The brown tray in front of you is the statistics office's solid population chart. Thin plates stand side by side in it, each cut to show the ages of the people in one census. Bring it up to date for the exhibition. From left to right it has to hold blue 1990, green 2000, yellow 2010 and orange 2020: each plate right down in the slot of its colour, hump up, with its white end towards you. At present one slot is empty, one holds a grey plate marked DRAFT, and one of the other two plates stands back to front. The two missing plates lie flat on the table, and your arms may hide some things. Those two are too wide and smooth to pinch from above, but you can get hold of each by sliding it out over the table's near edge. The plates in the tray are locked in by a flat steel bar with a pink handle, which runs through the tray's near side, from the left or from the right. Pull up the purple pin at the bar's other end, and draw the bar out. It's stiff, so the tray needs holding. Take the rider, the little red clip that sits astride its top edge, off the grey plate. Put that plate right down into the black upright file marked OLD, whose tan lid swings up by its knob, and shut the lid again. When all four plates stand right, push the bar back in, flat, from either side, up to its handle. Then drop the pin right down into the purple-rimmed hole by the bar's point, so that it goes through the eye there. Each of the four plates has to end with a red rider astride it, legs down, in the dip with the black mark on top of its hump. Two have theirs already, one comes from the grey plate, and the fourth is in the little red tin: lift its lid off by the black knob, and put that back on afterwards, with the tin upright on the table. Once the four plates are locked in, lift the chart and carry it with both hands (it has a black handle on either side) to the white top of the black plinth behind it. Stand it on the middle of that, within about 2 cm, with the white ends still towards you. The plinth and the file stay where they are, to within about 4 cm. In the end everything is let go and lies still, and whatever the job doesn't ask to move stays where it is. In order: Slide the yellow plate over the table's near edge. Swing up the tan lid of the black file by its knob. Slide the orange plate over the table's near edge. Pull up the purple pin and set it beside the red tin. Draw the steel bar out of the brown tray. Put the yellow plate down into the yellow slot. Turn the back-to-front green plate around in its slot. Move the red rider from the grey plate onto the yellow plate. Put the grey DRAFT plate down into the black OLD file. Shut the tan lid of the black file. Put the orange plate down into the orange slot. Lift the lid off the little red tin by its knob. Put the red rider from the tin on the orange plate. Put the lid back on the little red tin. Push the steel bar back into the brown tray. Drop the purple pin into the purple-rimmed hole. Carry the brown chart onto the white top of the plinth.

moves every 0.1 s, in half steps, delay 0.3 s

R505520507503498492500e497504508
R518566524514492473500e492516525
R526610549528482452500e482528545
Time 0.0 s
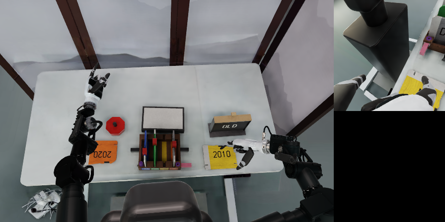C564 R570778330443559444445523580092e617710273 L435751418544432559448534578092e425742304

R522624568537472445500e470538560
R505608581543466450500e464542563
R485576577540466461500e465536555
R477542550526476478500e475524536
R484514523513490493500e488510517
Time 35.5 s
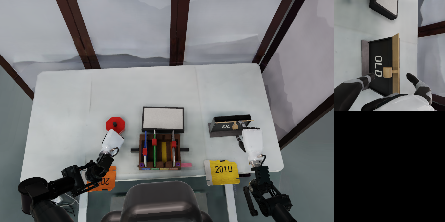C564 R580776360460566564495429570053e612744251 L444813358480596522570498572014e396742284

L500512498
L500504498
L500498498500500500521
L500496500500500502521
L498498500500498502513
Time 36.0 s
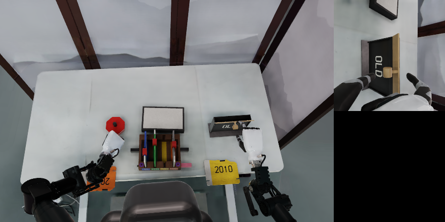C564 R580776360460566564495429570053e612744251 L444817358480596522570498572014e397744284

hold
L502464500
L502430500
L497444506
L494478503
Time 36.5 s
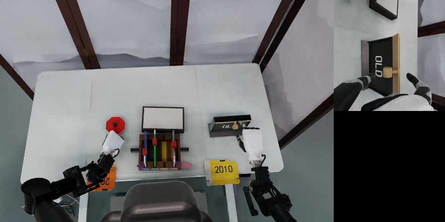C564 R580776360460566564495429570053e612744251 L444816358479595521569499572024e397743285

L496498500
hold
hold
hold
hold
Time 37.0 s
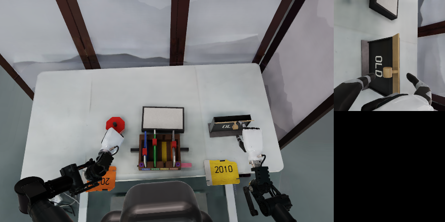C564 R580776360460566564495429570053e612744251 L444808358480595522569498572024e394740284

L500500498498498496500e498500498
L507504493495496488500e498502496
L519508486490490477500e499506494
L528510478485484467500e501512492
L538508475482480458500e501516488
L545508474478476452500e501518486
L549504472477472446500e501520484
L551496474475470444500e501520484
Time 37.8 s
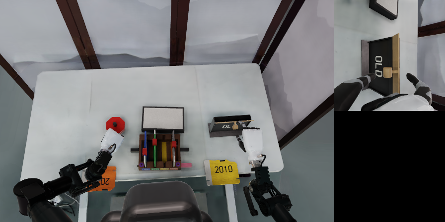C564 R580776360460566564495429570053e612744251 L448809356497599513561492579024e394741283

L546492478475468444500e502520482
L544488482477466444500e502520482
L537486485477466446500e502518482
L531482489478468452500e502516482
L523482492482472458500e501514484
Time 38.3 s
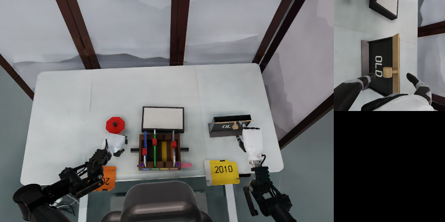C564 R580776360460566564495429570053e612744251 L459807351544590498530487594024e394745279

L519486494483476466500e501512486
L512492495488482475500e503510490
L510494497493490485500e503506494
L504498496497496494500e500504496
L504500498
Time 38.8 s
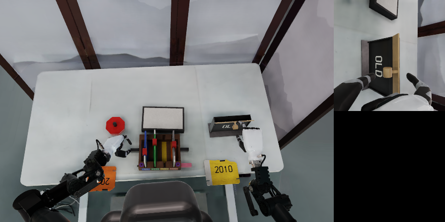C564 R580776360460566564495429570053e612744251 L465803349575567501501498600024e394748276

L504502498
hold
hold
hold
hold
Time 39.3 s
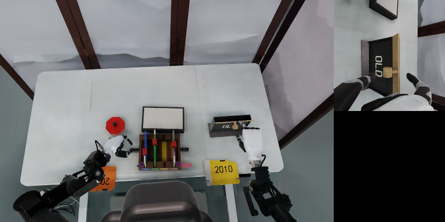C564 R580776360460566564495429570053e612745251 L466802349577563502498500600024e394749275

R490508499496500504500e498502502
R461526492480500516500e495506506
R420548479463498531500e493510511
R381562459450492538500e490514517
R353566434440484537500e490516521
R340556409439476533500e488514521
R347538396443472527500e490514521
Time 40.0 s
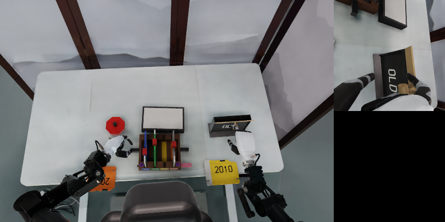C564 R570785356450571549503445583053e611746252 L466802349578563501498500600024e394749275

R376522402456474518500e490510517
R423506437475482510500e493508511
R468498477491492505500e497504506
R492498497
hold
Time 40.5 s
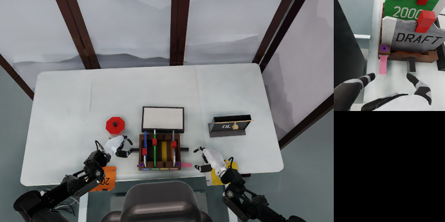C564 R536797333429570501493491599053e609749257 L466802349578563502498500600024e394749275

hold
hold
R498508502500500500485 L502510498500500500509
R496518502500500500485 L504520498500500500509
R494524499500500500494 L508526497500500500506
R494524499 L508524497
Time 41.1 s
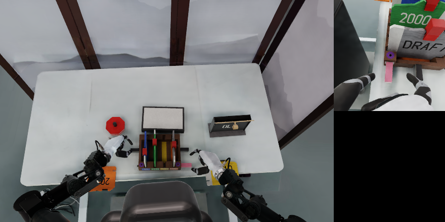C564 R533798331428569498491493599051e609749257 L466802349578563502498500600026e394749275

R496516500 L506516497
R496514500 L504516498
R496516500 L506518499e505498511
R496516498 L506518497e503498510
R496516498 L504510502
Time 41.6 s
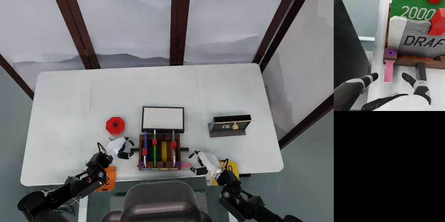C564 R532802331428569498491493599040e607751257 L467807349578563502498499600030e396751275

R496516498 L504510500
R496514500 L506512499
R496512500 L504512498
R496510500 L502508498500500500483
R498510498 L500504498500500500483
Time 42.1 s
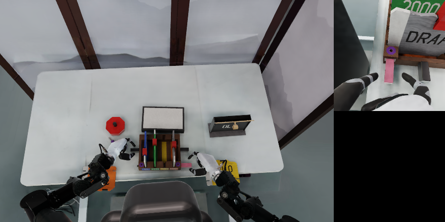C564 R532806331428569498491493599040e606753257 L468811349578563502498500600030e397752276

R498510498 L502502498498500500491
R498510498
R496508500
R498508500 Le497490510
R498508500 L500500500500500502484e497488512
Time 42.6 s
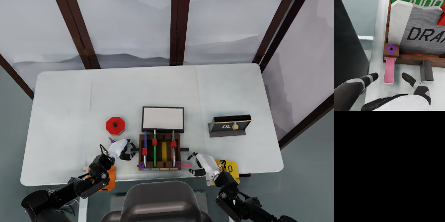C564 R531808331428569498491493599040e605754257 L469812348578563502497500600018e398752276

R498508500 L498500500502502502484
R496508498 L498500500500500500489
R496508498 L498500500500500500489
R496510498 L500500500500500500489
R498510500
